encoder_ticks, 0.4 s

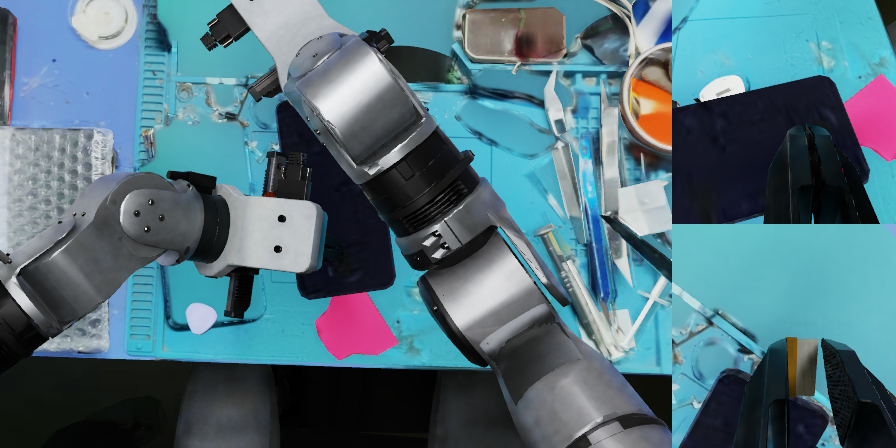R joints -61 12 17 31 9 82 -5, 333 37 30, 39 16 -91, 59 -80 12, 18. L joints -29 53 -49 -17 -18 18 -48, 173 15 38, -10 -76 -64, -99 12 1, 0. Camera 146 1 715, 7 2 -100, 0 -100 -2
1353,2182,2243,2399,2145,2976,1995,18,1713,2653,1485,1857,1840,2249,1502,0

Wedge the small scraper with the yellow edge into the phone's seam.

1364,2185,2244,2383,2145,2985,1989,5,1713,2653,1485,1857,1840,2249,1502,0
